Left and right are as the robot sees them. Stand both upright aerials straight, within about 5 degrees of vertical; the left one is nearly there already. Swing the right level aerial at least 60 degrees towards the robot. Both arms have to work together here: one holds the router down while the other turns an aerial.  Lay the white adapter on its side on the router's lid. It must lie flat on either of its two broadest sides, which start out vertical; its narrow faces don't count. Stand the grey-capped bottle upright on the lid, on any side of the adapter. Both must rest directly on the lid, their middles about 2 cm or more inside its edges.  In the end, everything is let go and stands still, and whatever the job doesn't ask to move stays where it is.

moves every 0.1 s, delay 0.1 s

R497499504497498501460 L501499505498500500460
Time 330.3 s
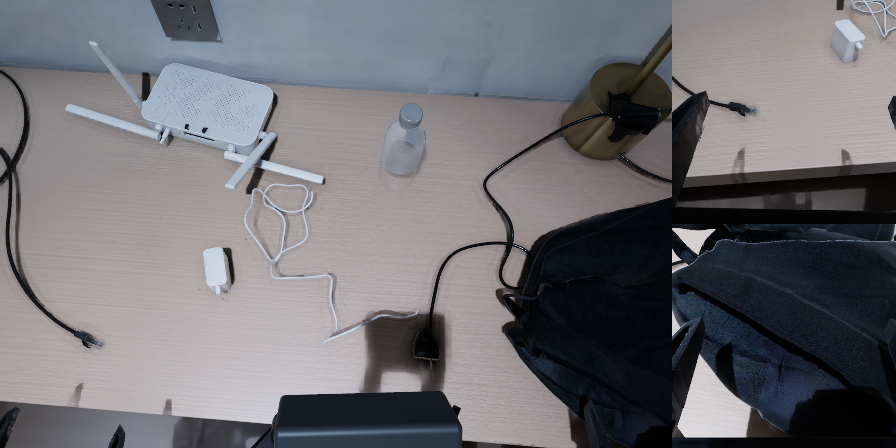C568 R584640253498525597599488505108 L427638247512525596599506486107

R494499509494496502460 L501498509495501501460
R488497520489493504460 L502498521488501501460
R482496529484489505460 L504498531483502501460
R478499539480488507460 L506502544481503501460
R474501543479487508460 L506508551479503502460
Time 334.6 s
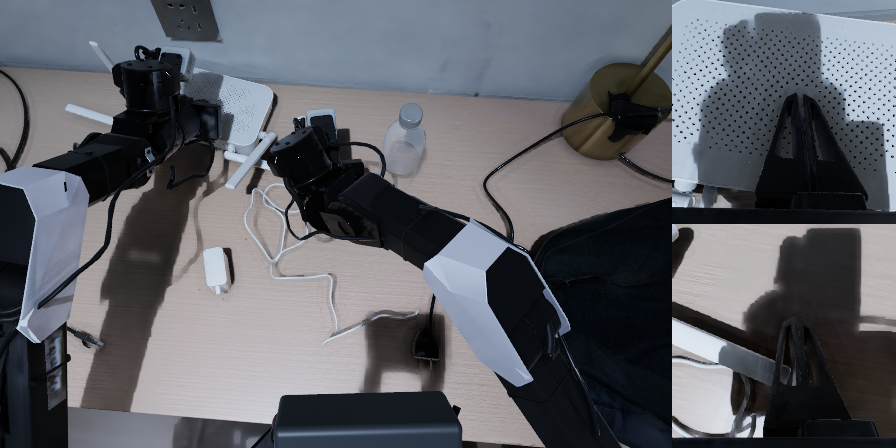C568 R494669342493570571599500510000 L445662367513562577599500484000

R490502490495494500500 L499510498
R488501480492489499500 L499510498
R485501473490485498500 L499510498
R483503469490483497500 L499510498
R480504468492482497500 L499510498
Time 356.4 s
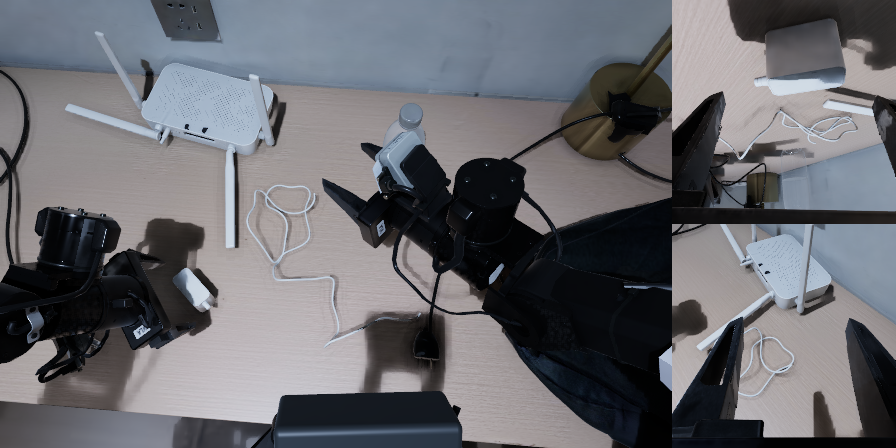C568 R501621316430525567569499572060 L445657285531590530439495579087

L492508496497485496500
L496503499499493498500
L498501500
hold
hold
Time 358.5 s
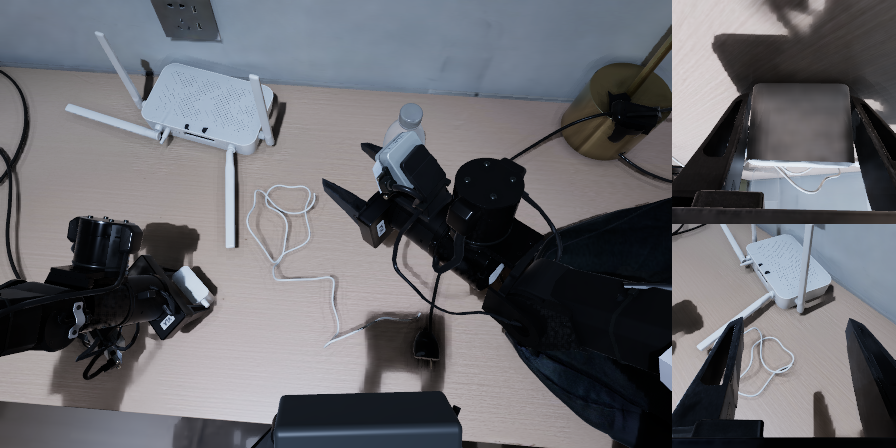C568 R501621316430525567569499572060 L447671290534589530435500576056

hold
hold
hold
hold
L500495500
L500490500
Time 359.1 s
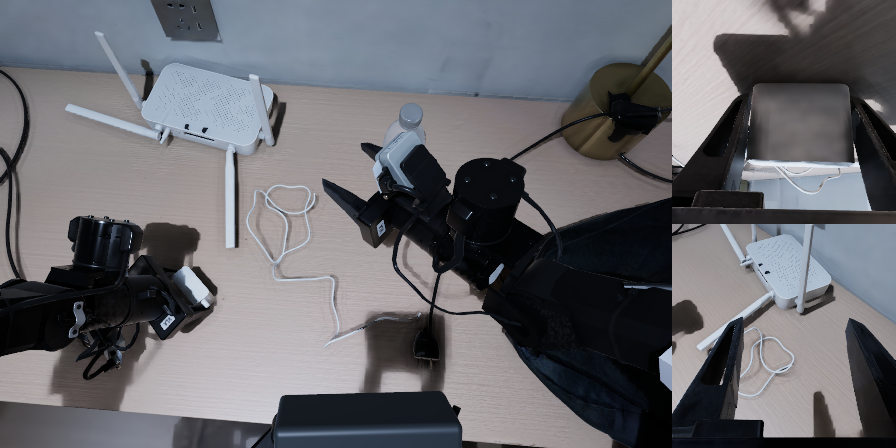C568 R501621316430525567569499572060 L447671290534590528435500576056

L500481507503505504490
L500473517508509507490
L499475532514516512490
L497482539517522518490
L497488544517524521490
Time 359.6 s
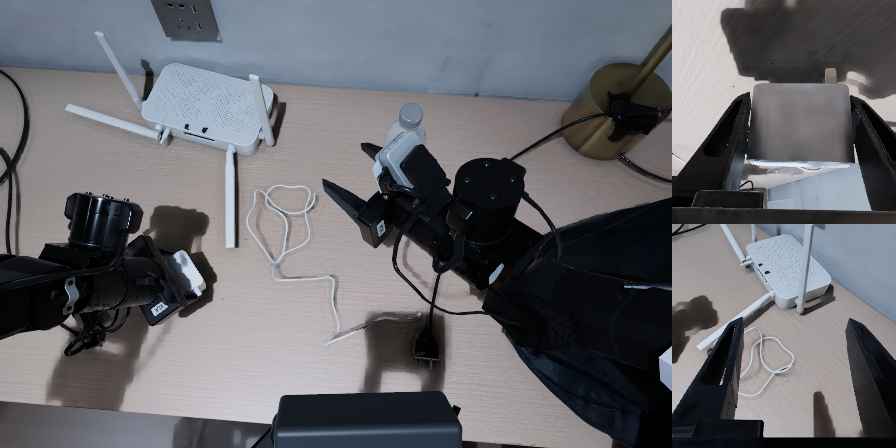C568 R501621316430525567569499572060 L445663298523591534455479587056

L498492543515524521490
L498493544515524522490
L497493544515524523490
L498493546514524523490
L498492547514524523490
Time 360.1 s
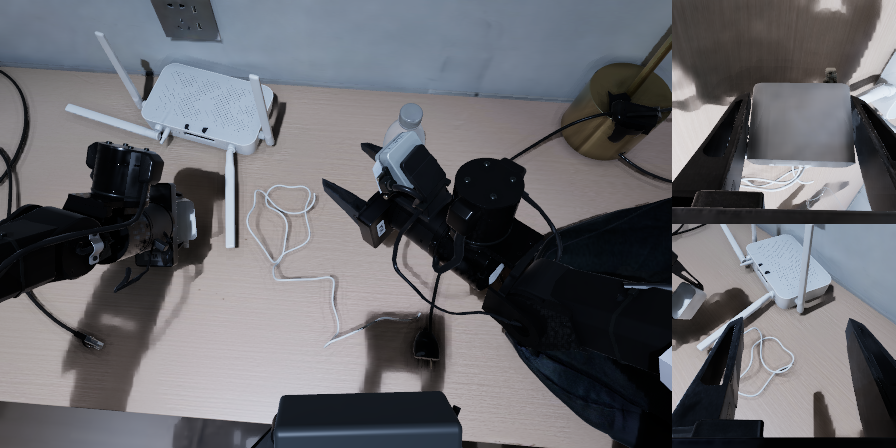C568 R501621316430525567569499572060 L441659319503587550512450586056

L498492547514524524490
L497492546513523524490
L497492547513522524490
L496492548513522525490
L495492547513522525490
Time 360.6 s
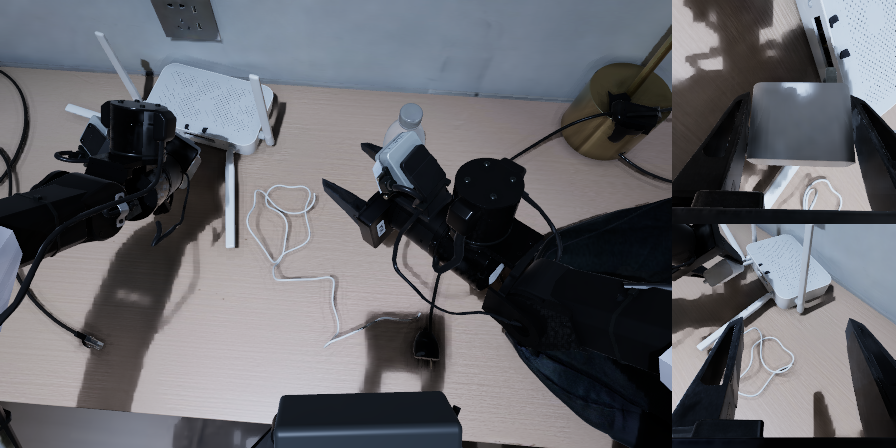C568 R501621316430525567569499572060 L440654341493573568568454556056

L493492547513521526490
L492492548513520526490
L493493548513520526490
L493497545512518523490
L493502542511516521490
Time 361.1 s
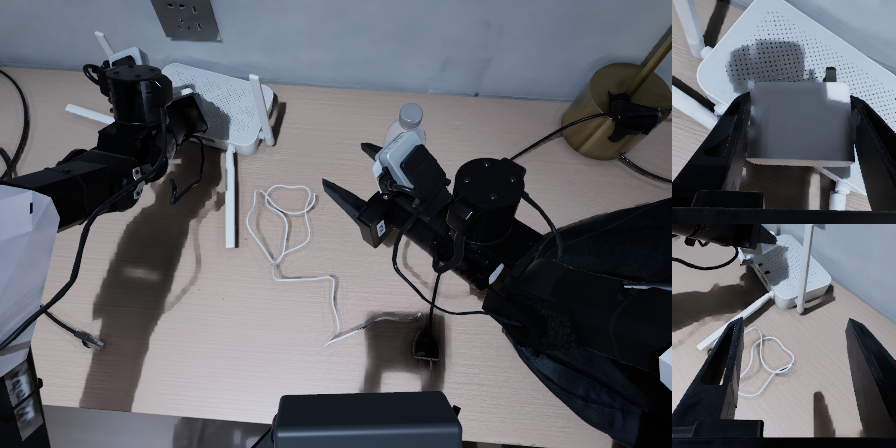C568 R501621316430525567569499572060 L438649362493553584598487516056

L493513533507510513490
L493523524504504506490
L494524513501501503490
L496520507
L497509504
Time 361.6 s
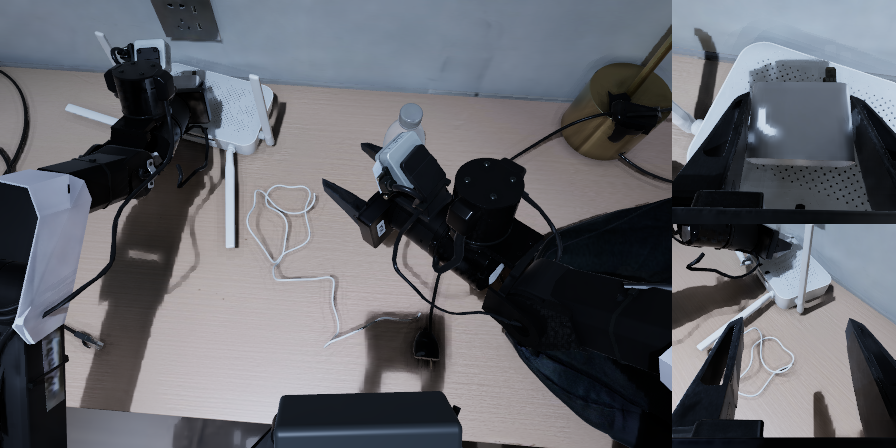C568 R501621316430525567569499572060 L436658372495549587600500506056

L497502504
L497499502
L497499502
L497498502
L497498502
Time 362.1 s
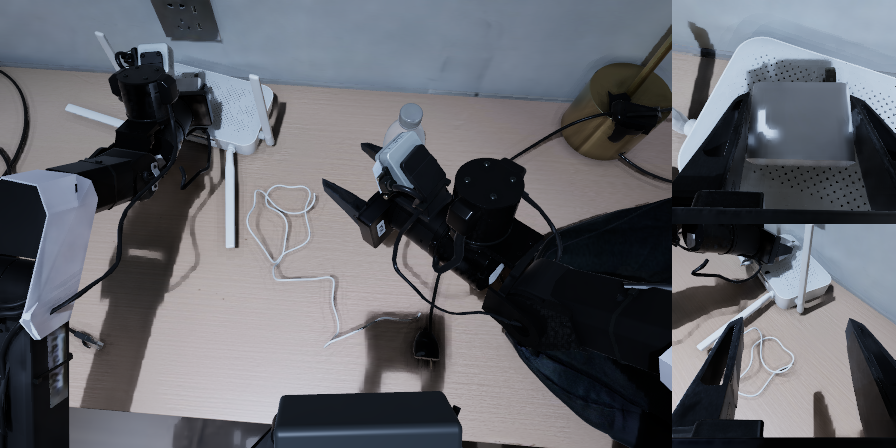C568 R501621316430525567569499572060 L436659372495547588600499506056

L497499501
L497499501
L497499501
L497498501
L498498501
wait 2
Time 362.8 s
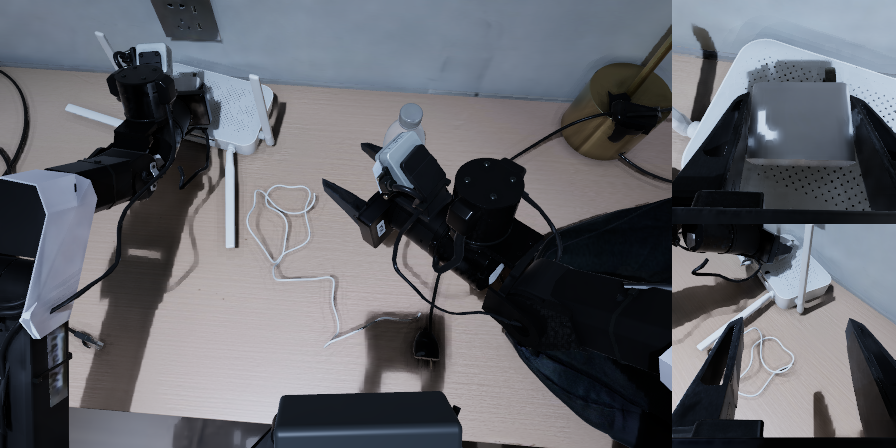C568 R501621316430525567569499572060 L436659373495547588600500506056

hold
R506497494 L500499500501500500528
R512494488 L500500500500500500528
R526486473499501500500 L500501500500500500520
R537480463
R542476457 L500496497
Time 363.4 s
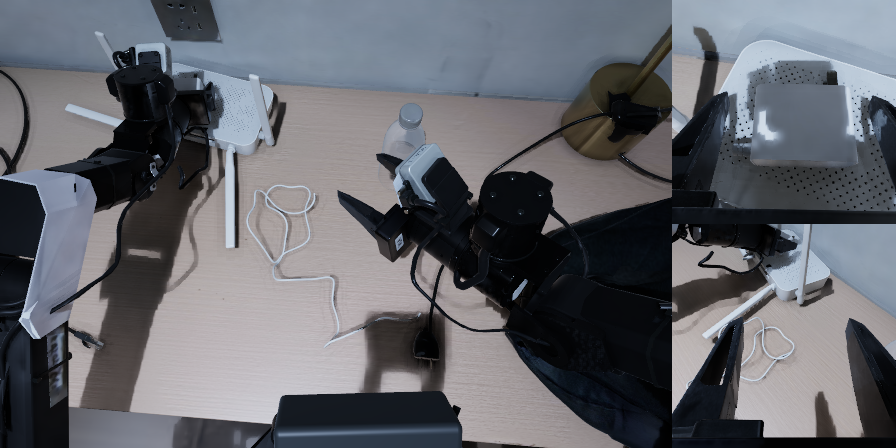C568 R509617308430527566569500573060 L436658373495547588600500506083

R542477458 L500493495
R530486469 L501483489
R520491480 L502473484
R509499491 L511467473501505500500
R504501497 L521465466501510500500
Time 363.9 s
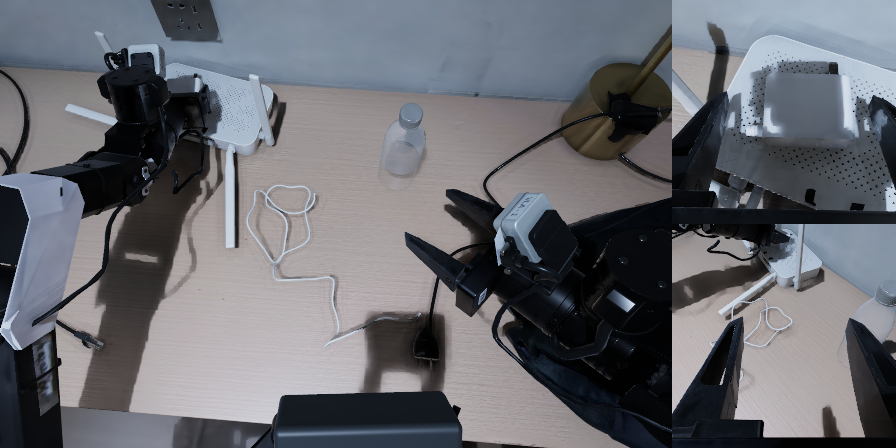C568 R523609295430525567569500572060 L435653367495548588600501505083

L536467457500516499500
L545467452501519499500
L553469454502519499500
L558470458503519498500
L564472464503518497492
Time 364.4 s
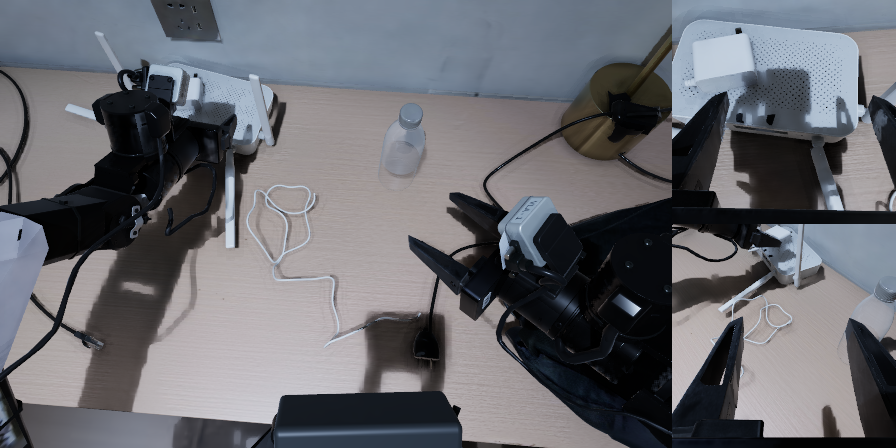C568 R523610295430526567569500572060 L456643347520549585597501477083

L566474468504516497492
L569476472504516497495
L570479474504516497500
L571479475505516497500
L571482475505516497500
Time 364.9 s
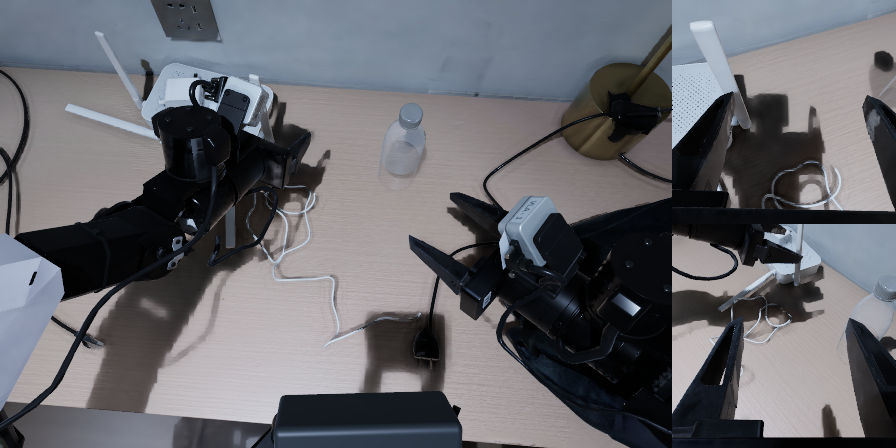C568 R523610295431526567569500572060 L486631336543541581588500453075

L569485475504515497500
L567487476504514497500
L551491481503511498500
L536496486502508499500
L519500492500504500500
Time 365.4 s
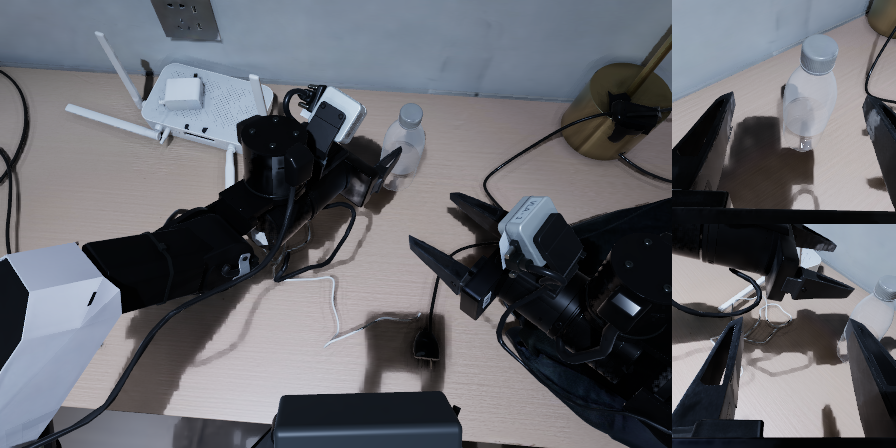C568 R523610295430526567569500572060 L511624329559533574578500438075

L509502496
L504502497
L503501498
L503500498
L503500498
L502500498
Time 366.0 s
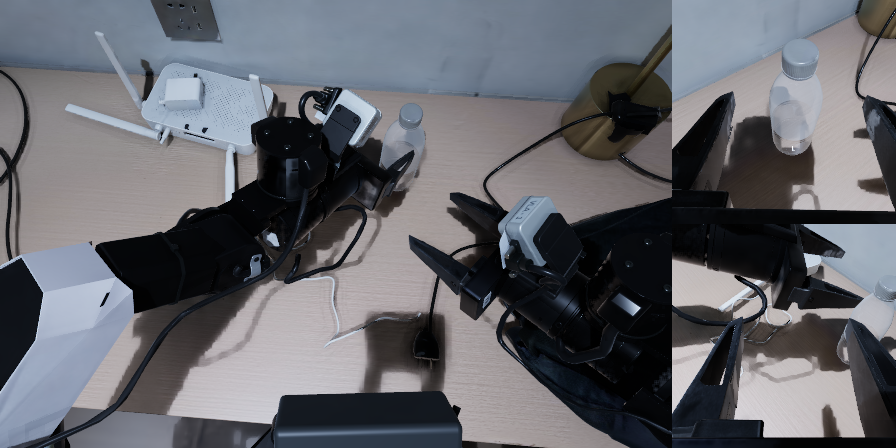C568 R523610295430526567569500572060 L513624328560534573577500437075

L501500498
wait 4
L504502504
L508504507
L517510516500501500485
L524516522500501500485
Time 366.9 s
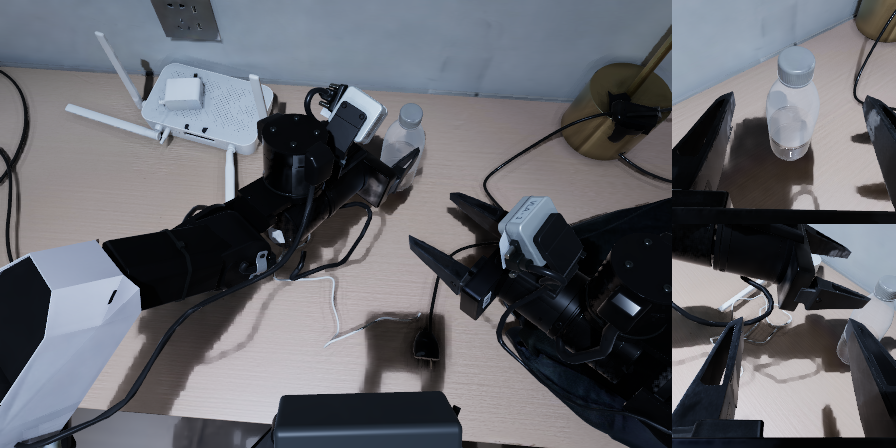C568 R523610295430526567569500572060 L516624331560533573577500436069

L525520524499501501492
L523524523
L516520517
L510515511
L504511506
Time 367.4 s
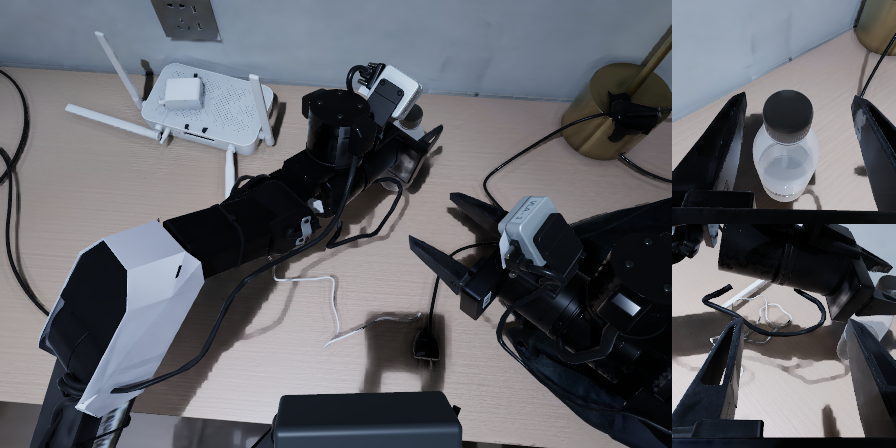C568 R523610295430526567569500572060 L525629339561533572576500435061

L500505503
L499502502500500500460
L498500502500499500460
L498500502500499500470
L498500502500500500488
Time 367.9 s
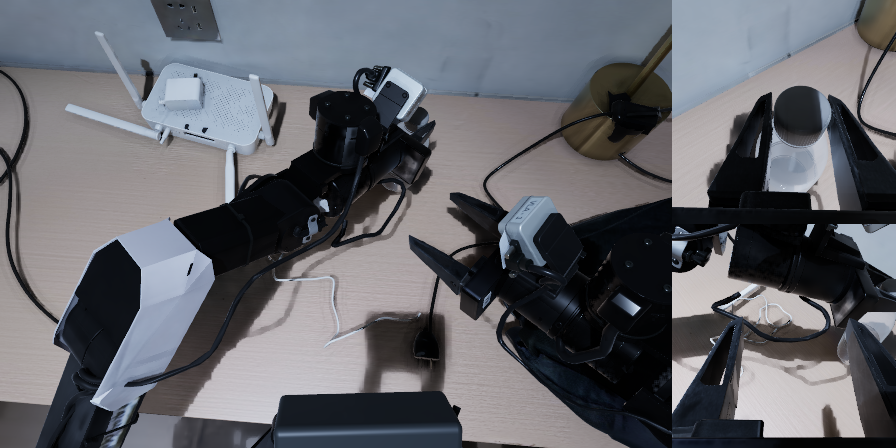C568 R523610295430526567569500572060 L526630340561534572576500435029

L498500502500500500488
L498501502500500500488
hold
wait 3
L500495500
L499490500
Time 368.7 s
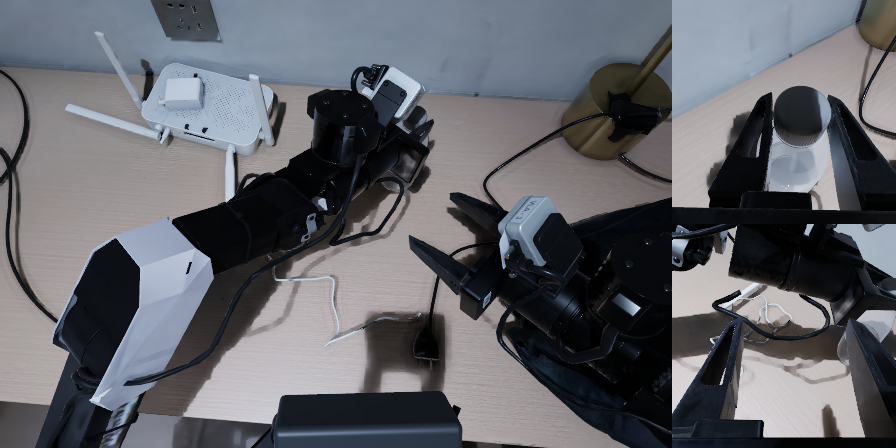C568 R523610295430526567569500572060 L525631340561534571576500435029

L497480502
L495469505501498499490
L482463515502495497490
L471465523503493497490
L457473532502491498490
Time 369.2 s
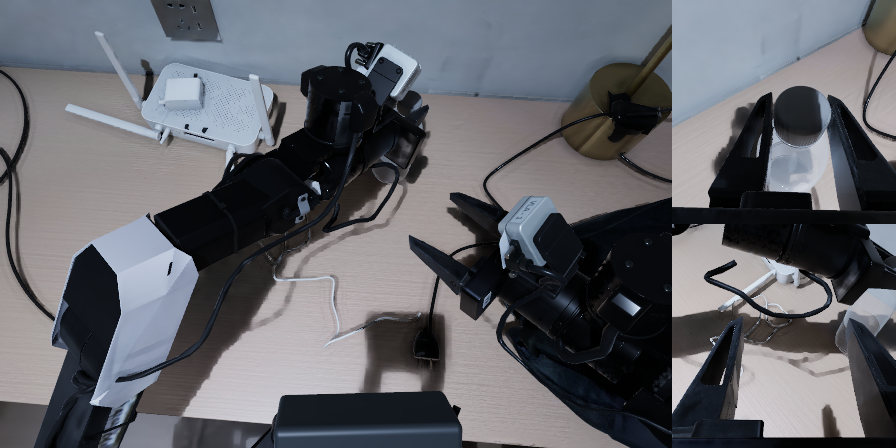C568 R523610295430526567569500572060 L520623344557537573579500438029

L449476536502489498490
L445478537503488498490
L446478537503488498490
L446479536503489498490
L446480536504489498490
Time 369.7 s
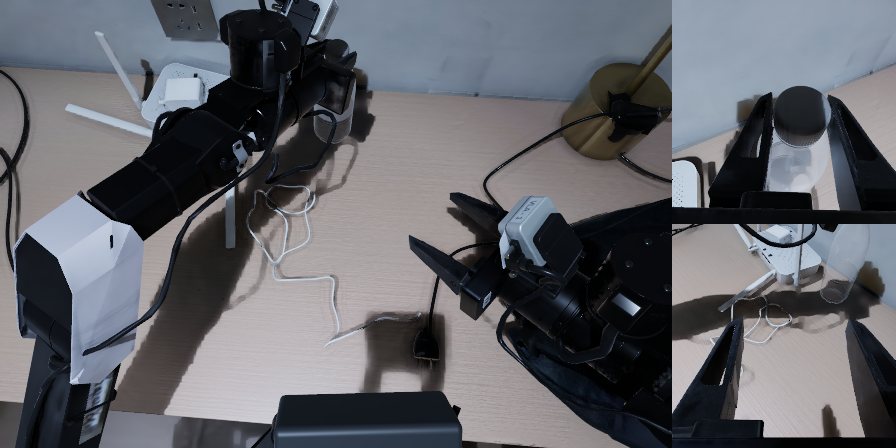C568 R523610295430526567569500572060 L495617360544536583588500453029

L444485531504489498490
L443487527503489498490
L440486516502489499490
L437483507502489499490
L447487498502491499490
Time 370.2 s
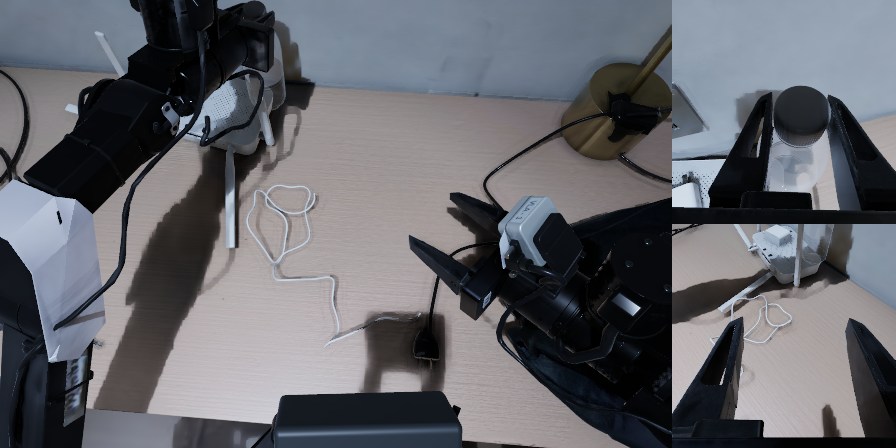C568 R523610295430526567569500572060 L467617369528536589595500470029

L457489493502493499490
L476496494503496499490
L491501496503499499490
L499503498
L501503499
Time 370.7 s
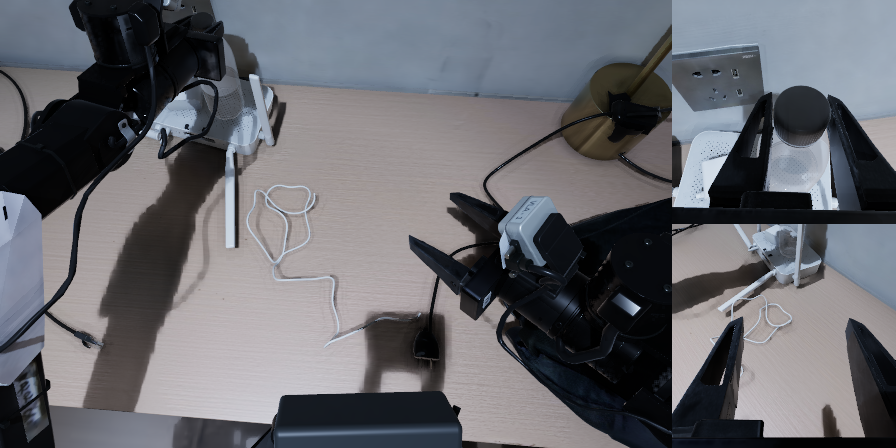C568 R523610295430526567569500572060 L456621367522536590597500476029

L501498500
L501499499
hold
L501498500
L501498500
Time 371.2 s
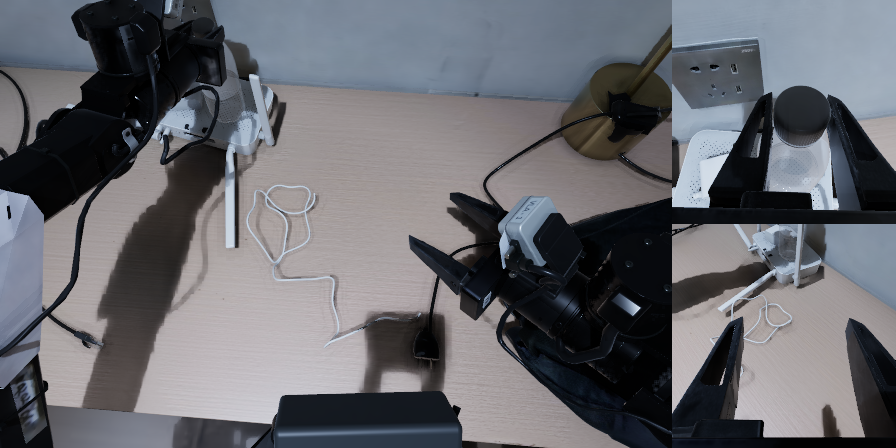C568 R523610295430526567569500572060 L456621367522535591597500476029

L501498500
L501498500
L501498500
L501498500
L501498500
L501498500
hold
L501499500500500500532
L501499500500500500532
L501500500500500500523
L500501500500500500505
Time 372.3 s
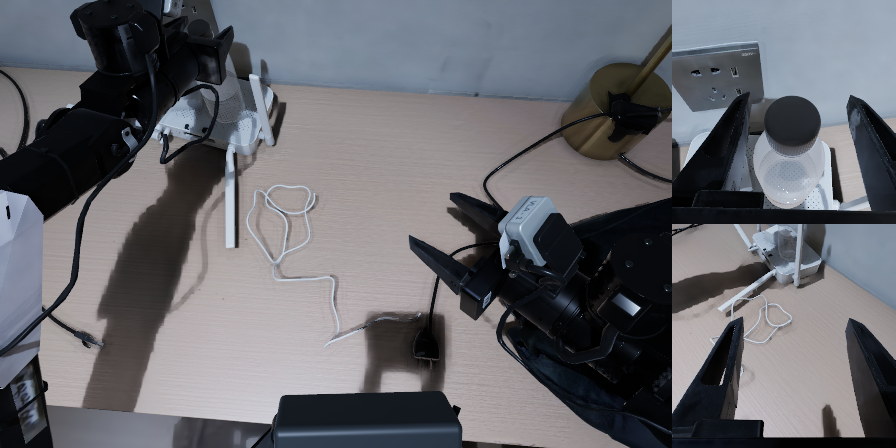C568 R523610295430526567569500572060 L456620367522534591597500476060

L500502500
hold
L500502499
hold
hold
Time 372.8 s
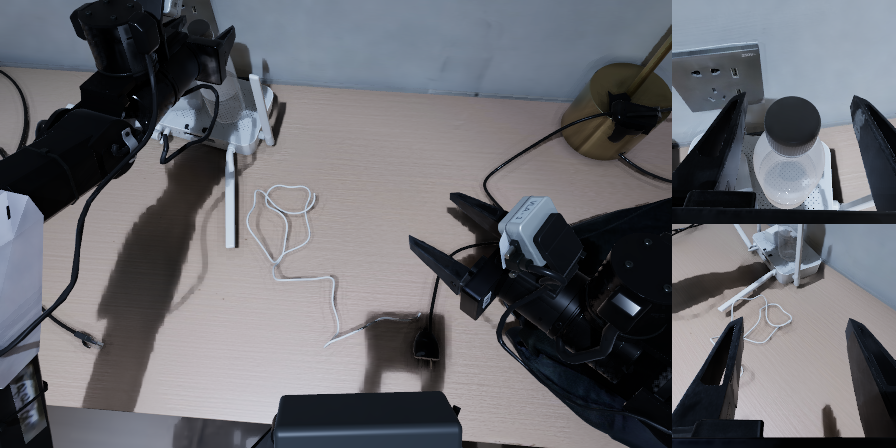C568 R523610295430526567569500572060 L456621367522534591597500476060

L500498498
L499498496
L496494486
L493491477
L485484464
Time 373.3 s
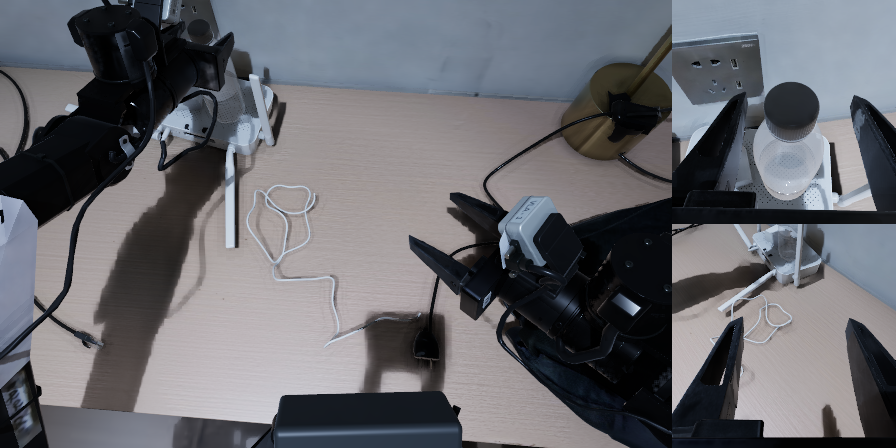C568 R523610295430526567569500572060 L455621363523535591597500476060

L477478456503500499500
L467475447504501498500
L459473443506500498500
L457473442507499498500
L458473443507499498500
